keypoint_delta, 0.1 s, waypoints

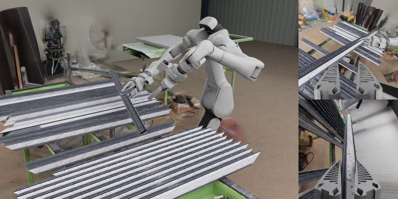R -150 635 1820, -52 27 -81, -34 -93 -9, 57. L 25 528 1526, -54 69 48, 49 -21 85, 77. Camera 955, 0 34 94, 100 0 0

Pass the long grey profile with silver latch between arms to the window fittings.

R531508417537428462579500470 L502502501501499502499501494
